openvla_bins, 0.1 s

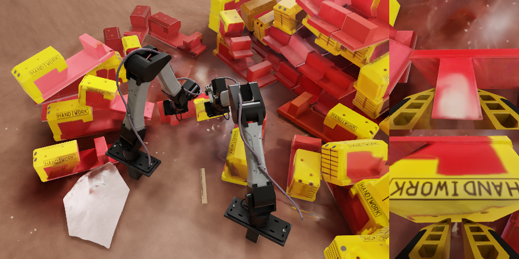R 81 -84 1475, -18 14 97, 95 -22 21, 12. L -102 -95 1484, -25 7 96, 95 -18 26, 36. Camera 1110, 0 -68 -73

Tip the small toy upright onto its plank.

125 119 127 133 127 129 30 132 125 129 125 135 127 65
